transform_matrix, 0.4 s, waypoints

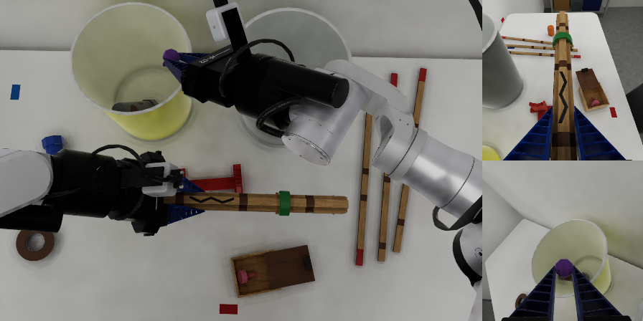R 527 90 297, 49 76 -41, 59 -64 -48, 25. L 316 51 222, -1 -82 -57, -100 1 1, 28. Camera 183 -17 1034, 24 0 -97, 1 -100 0
right matrix: 0.636 0.594 0.493 0.527 0.008 -0.644 0.765 0.090 0.772 -0.482 -0.415 0.297; gripper: 0.025
left matrix: 0.000 -1.000 -0.013 0.316 -0.574 0.011 -0.818 0.051 0.819 0.008 -0.574 0.222; gripper: 0.028

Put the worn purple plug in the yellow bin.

right matrix: 0.557 0.689 0.463 0.544 0.111 -0.615 0.781 0.144 0.823 -0.384 -0.419 0.259; gripper: 0.012
left gripper: 0.012
